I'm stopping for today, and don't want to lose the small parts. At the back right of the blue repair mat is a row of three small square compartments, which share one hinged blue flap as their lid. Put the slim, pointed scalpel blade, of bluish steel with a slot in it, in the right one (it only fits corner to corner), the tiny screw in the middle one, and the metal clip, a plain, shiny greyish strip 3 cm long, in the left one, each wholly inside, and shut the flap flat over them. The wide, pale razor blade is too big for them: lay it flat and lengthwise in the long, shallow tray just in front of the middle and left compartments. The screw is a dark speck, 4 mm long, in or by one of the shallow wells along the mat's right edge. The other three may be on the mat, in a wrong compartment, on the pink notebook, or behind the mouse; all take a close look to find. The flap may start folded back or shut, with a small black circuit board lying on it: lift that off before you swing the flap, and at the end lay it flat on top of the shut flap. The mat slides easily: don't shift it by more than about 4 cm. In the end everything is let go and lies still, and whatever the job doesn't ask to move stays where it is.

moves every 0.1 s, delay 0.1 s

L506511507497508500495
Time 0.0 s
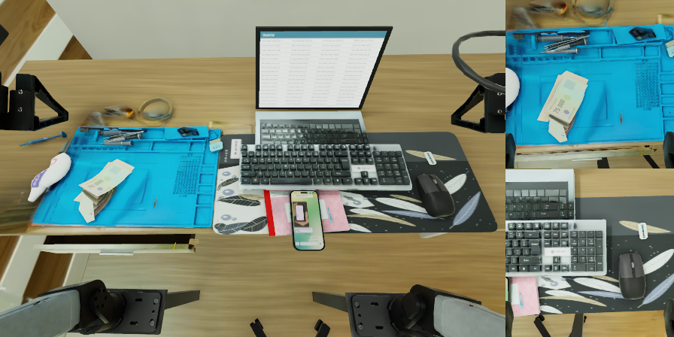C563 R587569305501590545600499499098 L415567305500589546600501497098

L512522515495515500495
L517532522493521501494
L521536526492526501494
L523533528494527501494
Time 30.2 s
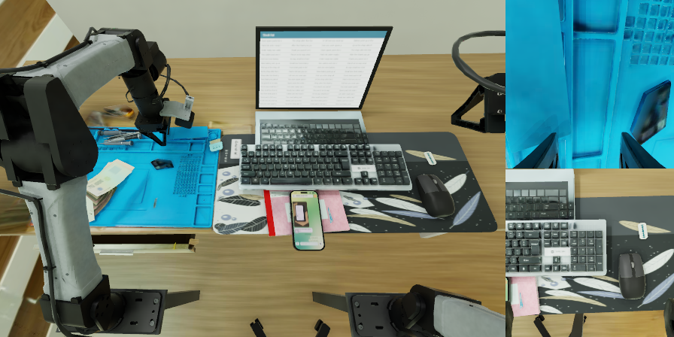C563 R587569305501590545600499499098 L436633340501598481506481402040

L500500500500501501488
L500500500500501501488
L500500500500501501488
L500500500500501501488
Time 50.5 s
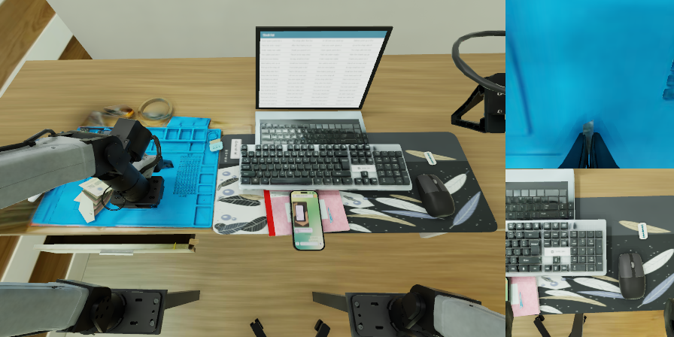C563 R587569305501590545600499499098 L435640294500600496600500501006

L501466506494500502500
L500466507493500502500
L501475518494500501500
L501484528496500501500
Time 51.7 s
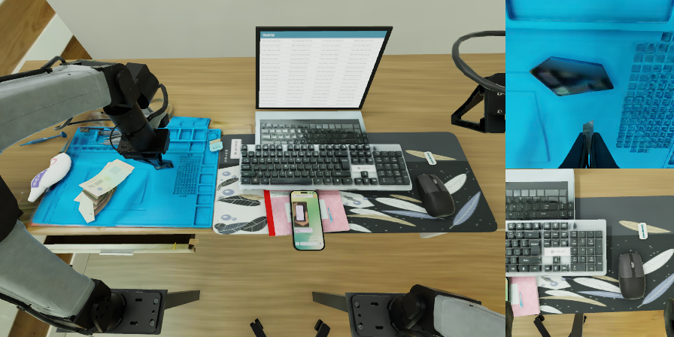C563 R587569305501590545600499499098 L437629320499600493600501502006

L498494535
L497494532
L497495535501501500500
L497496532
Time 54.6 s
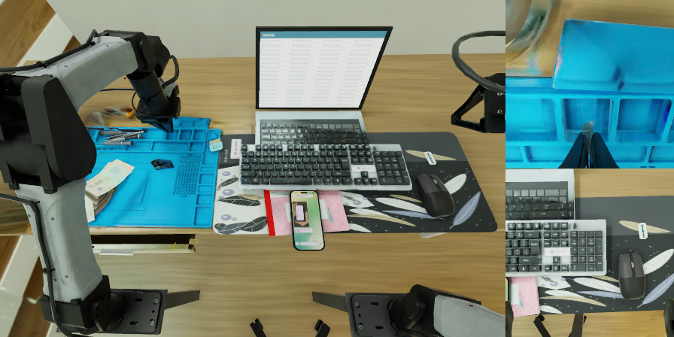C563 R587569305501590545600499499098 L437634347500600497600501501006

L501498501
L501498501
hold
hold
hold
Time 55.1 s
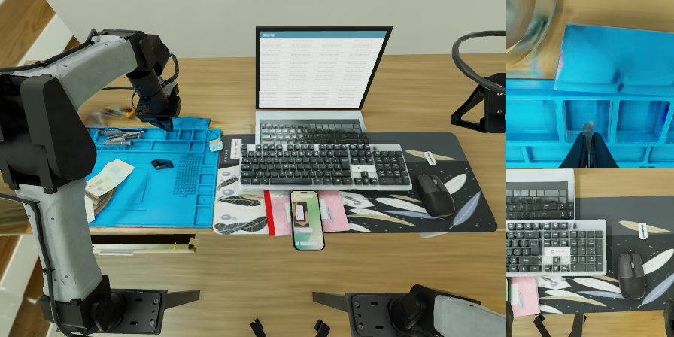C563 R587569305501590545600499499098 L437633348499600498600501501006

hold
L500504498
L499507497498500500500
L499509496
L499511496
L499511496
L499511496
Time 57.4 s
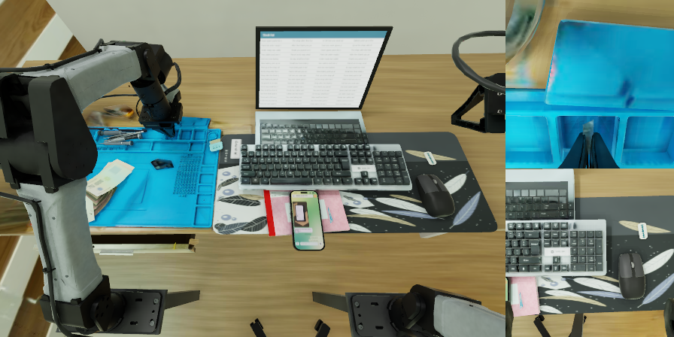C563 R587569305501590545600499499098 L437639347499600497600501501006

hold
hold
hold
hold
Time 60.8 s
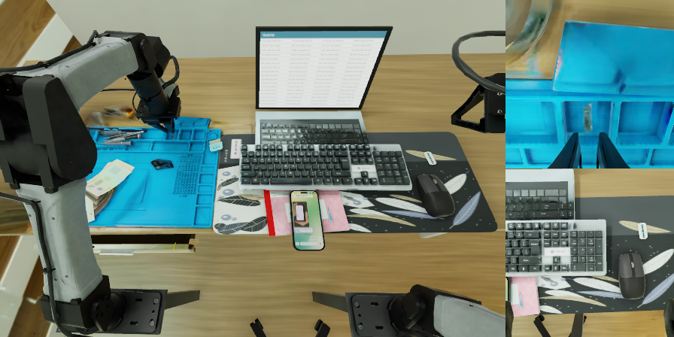C563 R587569305501590545600499499098 L437632348499600497600501501014

L509474478497506500500
L516480466497510500500
L516489468497509500500
L522496466497511500500
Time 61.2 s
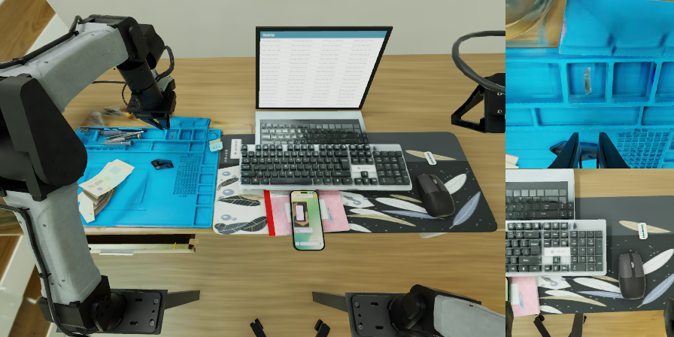C563 R587569305501590545600499499098 L438625342499600496600501498014

L524502467498512500500
L521505469498511500500
L522502470499512500500
L524501471501513499500
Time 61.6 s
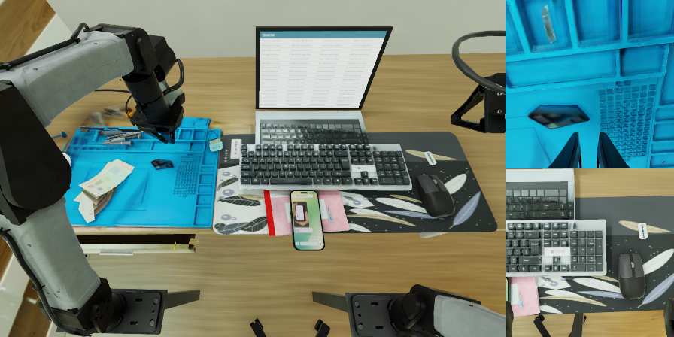C563 R587569305501590545600499499098 L444624331498600492599501487014

L521502473501511499500
L522502470500512499500
L523502470500512499500
L520503472500511500500
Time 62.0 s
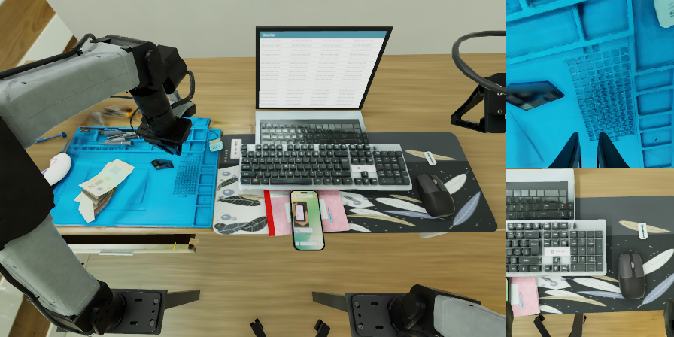C563 R587569305501590545600499499098 L451623320497600492597501475014

L523503469500512500500
L523503468500512500500
L519504471499511500500
L520504469499511500500
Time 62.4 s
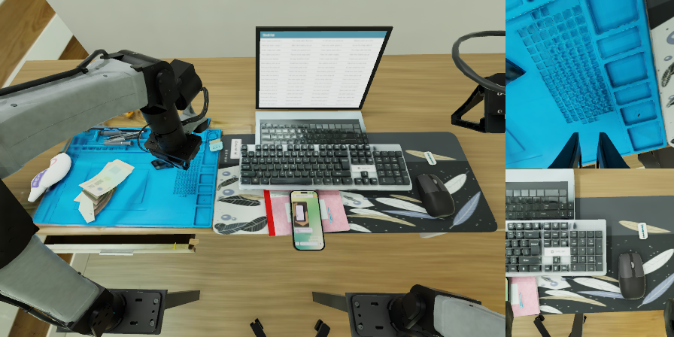C563 R587569305501590545600499499098 L457623311496600492593501465014

L521505467499511500500
L518505469499510500500
L516513474500508499500
L512519482501505498500
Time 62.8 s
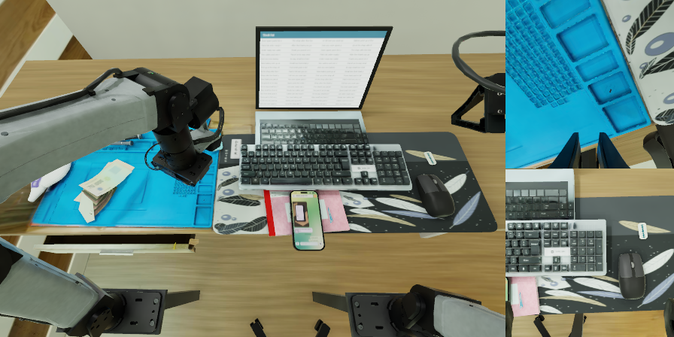C563 R587569305501590545600499499098 L463623301495600492588501453014

L508521487501503499500
L508521494502502498500
L508519499503501497500
L506518500503500497500
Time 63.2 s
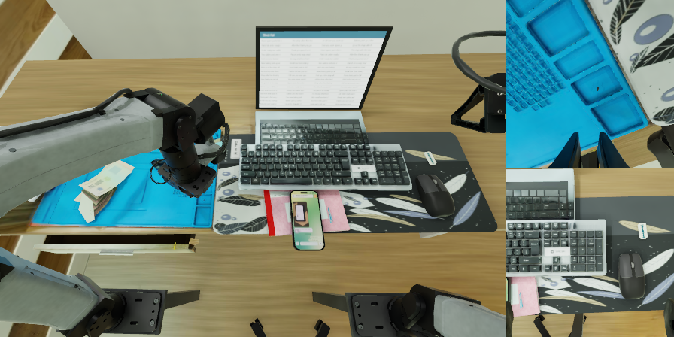C563 R587569305501590545600499499098 L464628298495600492586501450014

L505514500502500498500
L506512500502500498500
L505512499
L504514498501499498500
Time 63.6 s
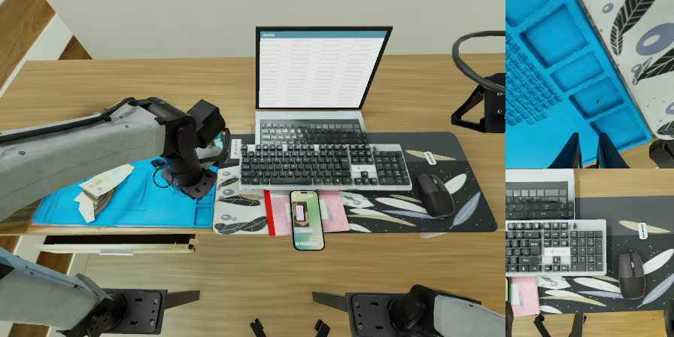C563 R587569305501590545600499499098 L464631298496600495586501450014

L503514497
L504514497501500498500
L504512498
L504510498
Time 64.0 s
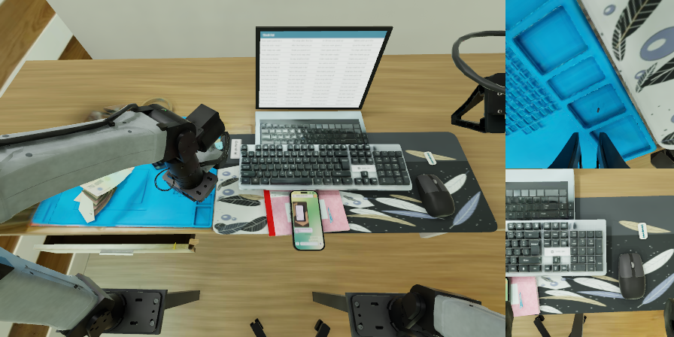C563 R587569305501590545600499499098 L464634298497600496586501450014

L504507498
L503506497
L503506496
L502506495
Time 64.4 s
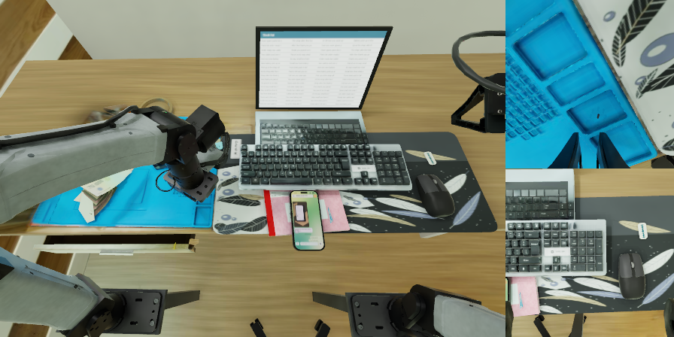C563 R587569305501590545600499499098 L464634299498600497586501450014

L502505495
L502504496
L502502498
L501502499
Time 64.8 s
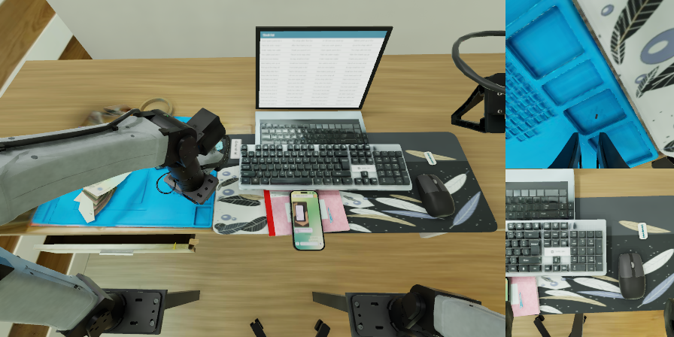C563 R587569305501590545600499499098 L465635298498600497586501449014

hold
hold
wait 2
L502504499501500500500
L504507499
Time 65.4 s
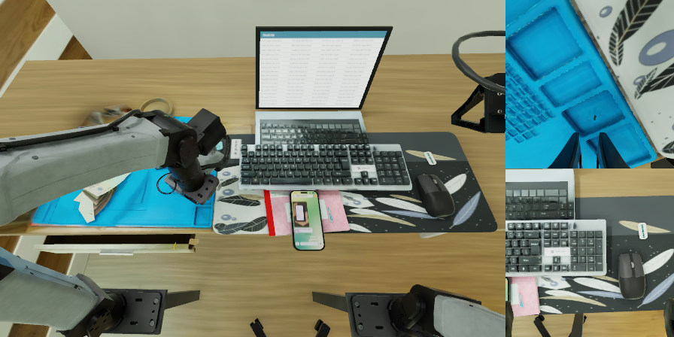C563 R587569305501590545600499499098 L465636298498600497586500450014

L504509500502500499500
L504509502503499499500
L502508503
L501506503
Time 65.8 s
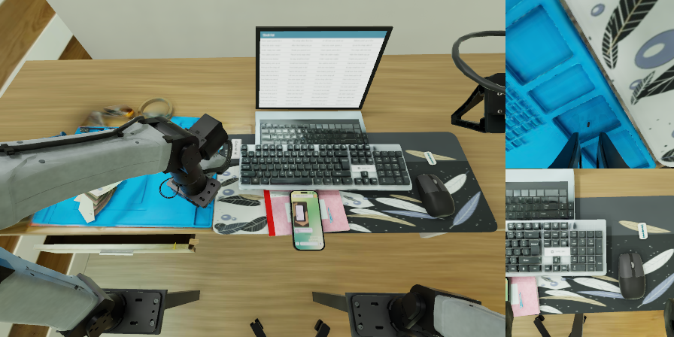C563 R587569305501590545600499499098 L466638297499600498587500450014

L501504503
L500504502501500499500
L500503502
L499503501
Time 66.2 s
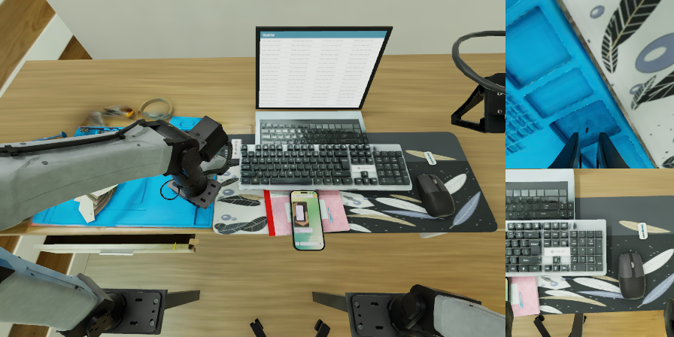C563 R587569305501590545600499499098 L466639297499600499587500450014

L500502502
L499503502
L500503501
L500503501
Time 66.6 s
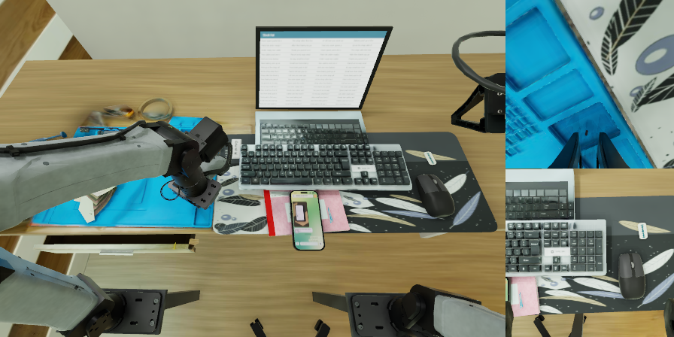C563 R587569305501590545600499499098 L466639297500600500587500450014

L499504500
L499505500500501500500
L499507499
L499507499501501500500
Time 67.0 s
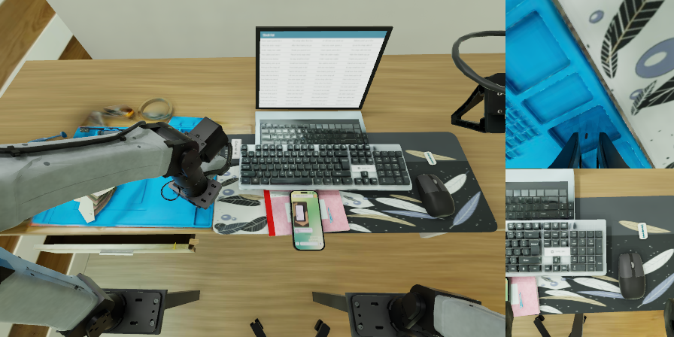C563 R587569305501590545600499499098 L466640297500600500587500450014

L499505500
L500503501
L499503501
L499502502
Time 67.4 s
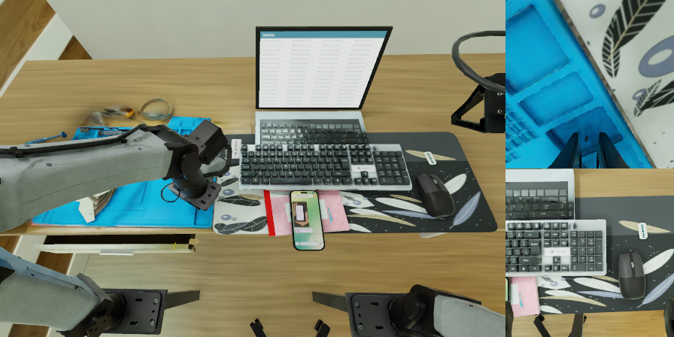C563 R587569305501590545600499499098 L466641297500600500587500450014

L499502502
L499502501
L500502501
L500503501
L499503502501500500495
L499502502501500500495
L499503501500500500495
L499501500500501500495
L500501500500501500495
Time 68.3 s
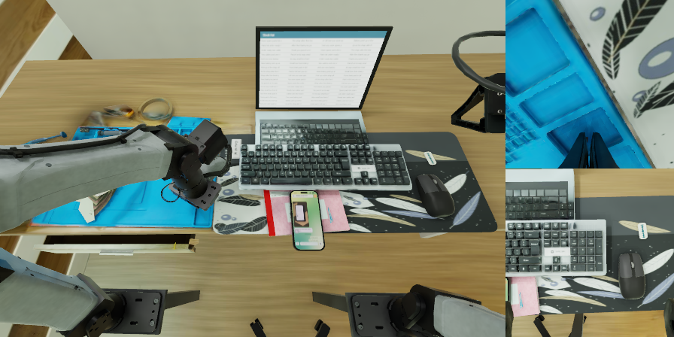C563 R587569305501590545600499499098 L466641297500600501587500450004

hold
hold
hold
L499501500500500500507
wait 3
L500492500498501501500
L500483500497501502500
L500475501496501503500
L501469502496501503500
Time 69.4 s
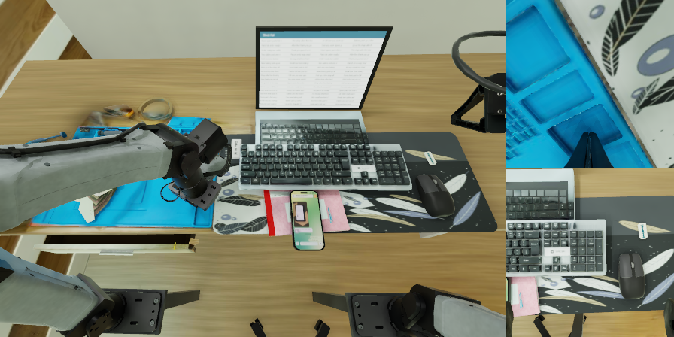C563 R587569305501590545600499499098 L466639297500600500587500450001

L498468506495500504500
L493468509494500504500
L487477521495500503500
L481486530496500503500
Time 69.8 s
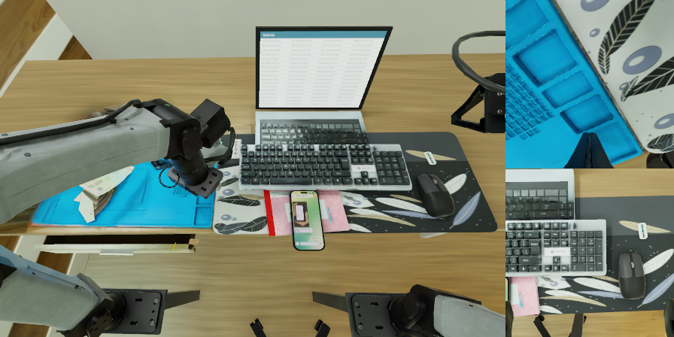C563 R587569305501590545600499499098 L467630301499600498587500450001

L482494524497501503500
L484496527498502502500
L485495532499503501500
L487495531
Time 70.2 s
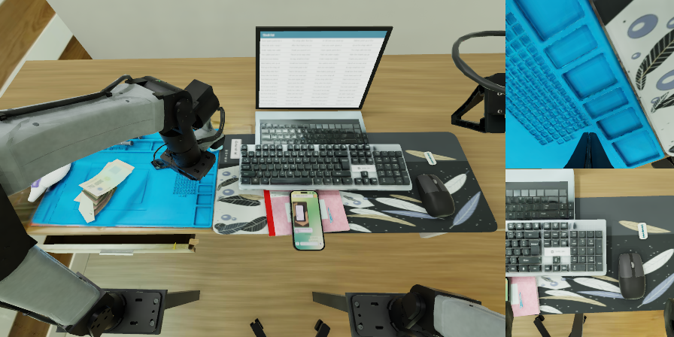C563 R587569305501590545600499499098 L462629310498600496587500451001

L484496535501502500500
L484496534
L487495531
L486495534501502500500
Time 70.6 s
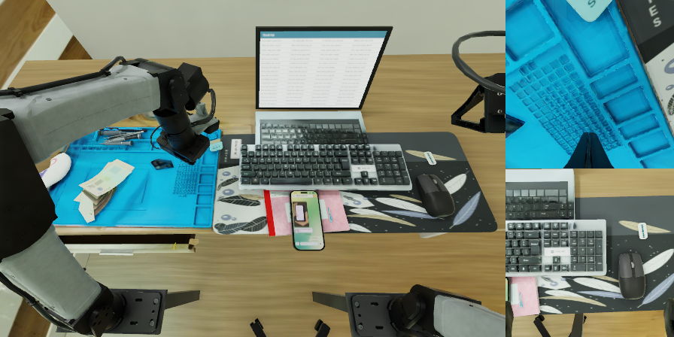C563 R587569305501590545600499499098 L458629321499600497587499451001

L484496534
L486496530
L484497533500501500500
L484497530
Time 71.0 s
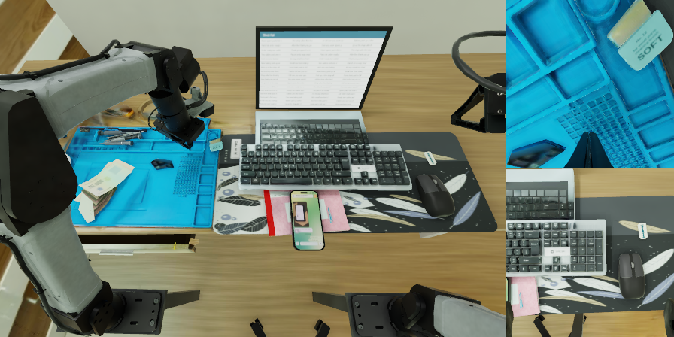C563 R587569305501590545600499499098 L455629332500600499587500451001

L486496528
L487498525500501500500
L488500519
L490500517
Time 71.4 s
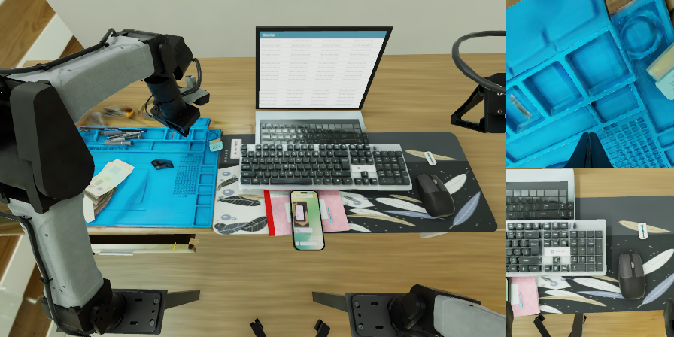C563 R587569305501590545600499499098 L451629341500600500587500451001

L491500516
L492500512
L494502507
L495504503
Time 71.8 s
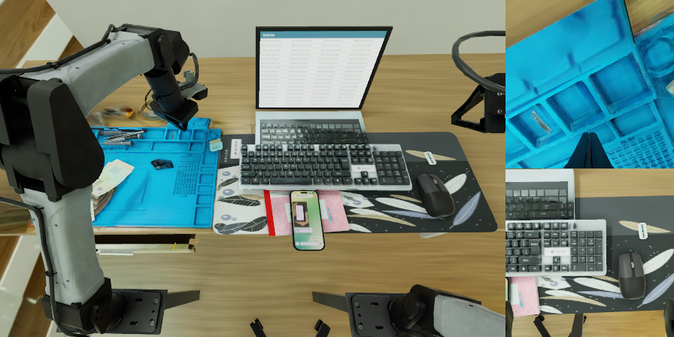C563 R587569305501590545600499499098 L449630346500600500587500450001

L496506502
L496508502
L496510503500500500500
L496509502
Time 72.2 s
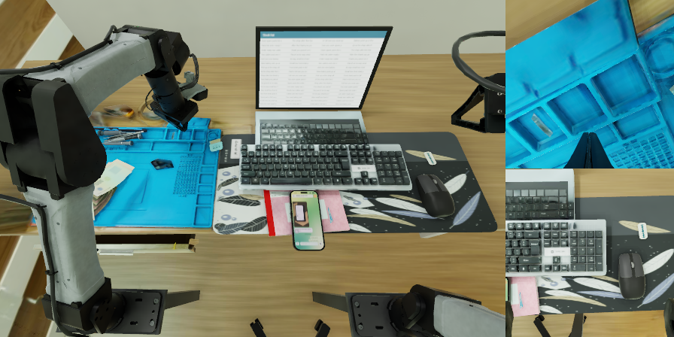C563 R587569305501590545600499499098 L449631346500600499587500450001

L495508502
L496504503
L496503502
L496503501
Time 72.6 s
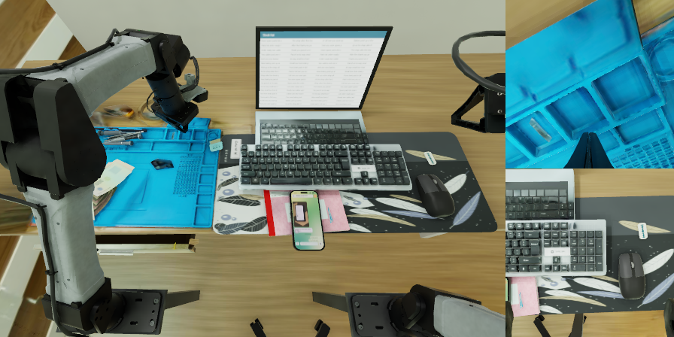C563 R587569305501590545600499499098 L449632347500600500586500450001

L496503501
L496503501
L498502500
hold
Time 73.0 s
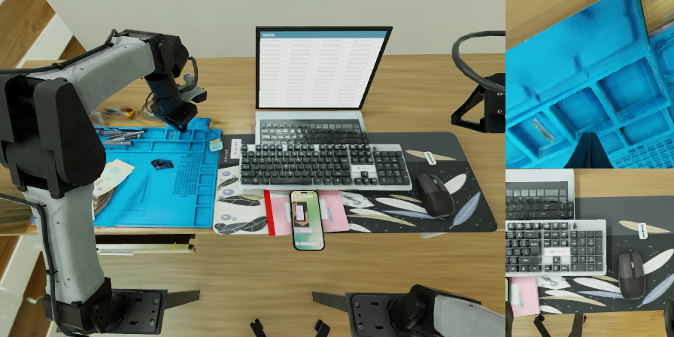C563 R587569305501590545600499499098 L448633347500600499587500450001

hold
L501498501
L501498502
L501498502
L501498502
L501498502
L501498502
L501499501
hold
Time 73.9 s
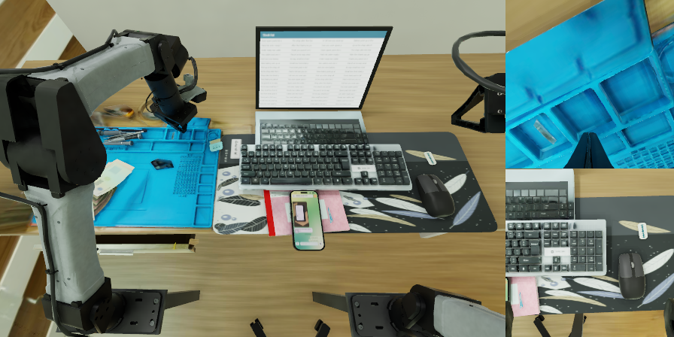C563 R587569305501590545600499499098 L448633347500600499587500450001

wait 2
L499503499
L497507499
L497510498
L496512497
L496511496
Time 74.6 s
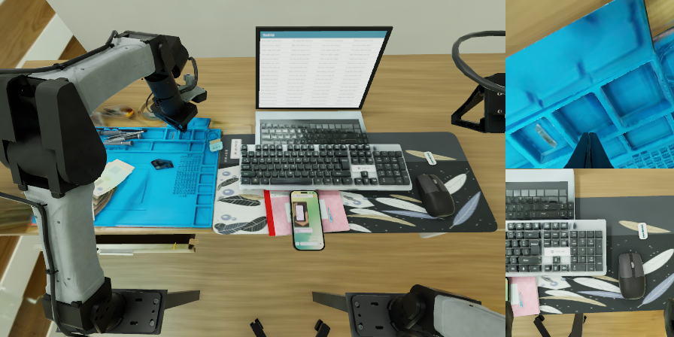C563 R587569305501590545600499499098 L448634347500600500586500450001

L496509497
L496508497
L496508496
L496508495
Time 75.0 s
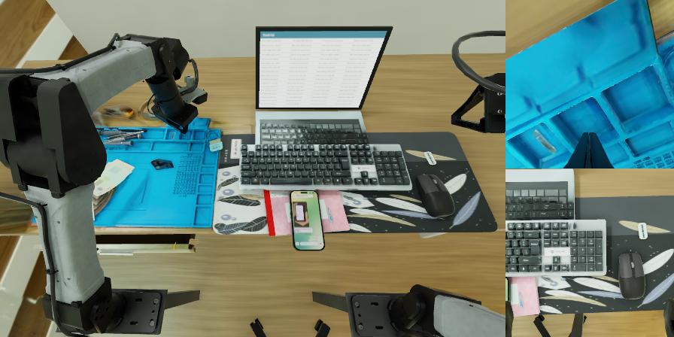C563 R587569305501590545600499499098 L448635348500600501586500449001

L496508495
L496509496
L496511496
L496512495
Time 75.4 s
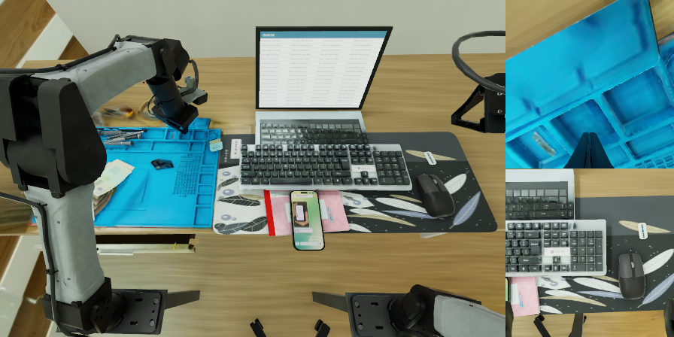C563 R587569305501590545600499499098 L448636348500600501586500449001

L496514495
L496513495
L496511495498500500500
L496509495
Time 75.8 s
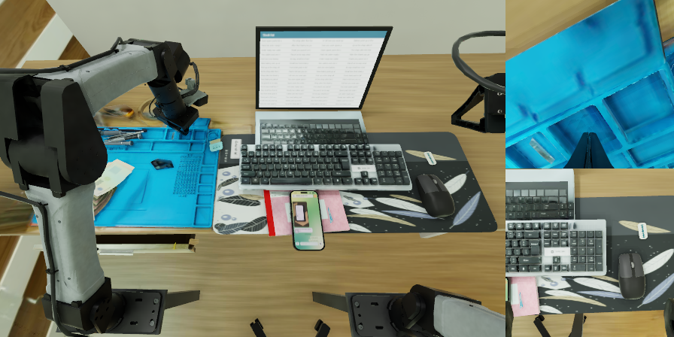C563 R587569305501590545600499499098 L448638348500600501586500449001

L496508495
L496506496
L496505496
L497504496
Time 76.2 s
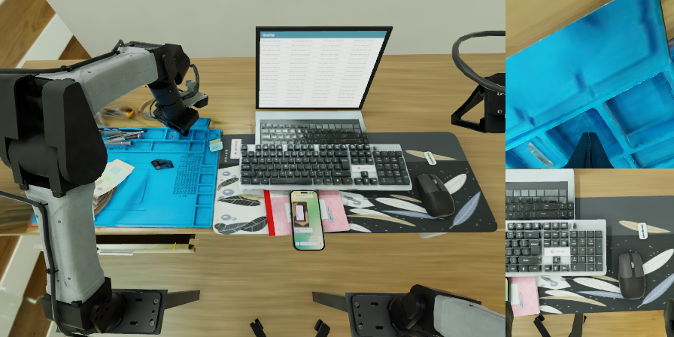C563 R587569305501590545600499499098 L447639347500600501586500449001

L498502497
L500501498
hold
hold
